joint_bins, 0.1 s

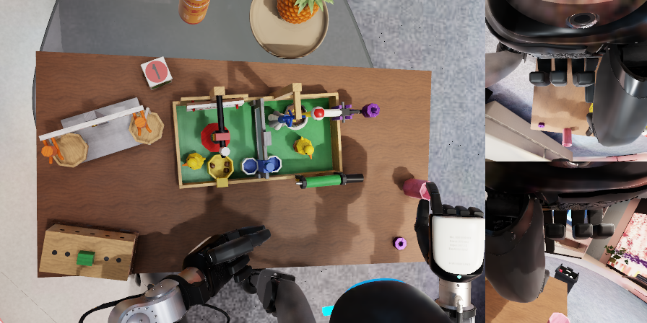R joints 41 -70 -18 -29 -41 37 -52, 226 -298 304, 67 -24 -70, -74 -21 -64, 34, tips -30 -72 205, -29 -123 216, -11 -72 124, 12 -75 124, 33 -86 130. L joints -16 32 1 -23 -99 55 24, 159 11 283, 45 -89 -2, -1 2 -100, 20, tips 3 84 198, 4 122 206, 10 76 122, 32 81 120, 54 87 122. Camera 314 189 1016, -4 -18 -98, 3 -98 18

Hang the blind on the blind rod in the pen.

128 128 128 128 128 128 128 102 128 128 128 128 128 128 128 128 128 128 128 128 128 128 128 128 128 128 128 128 128 128 69 128 128 128 128 128 128 128 128 128 128 128 128 128 128 128
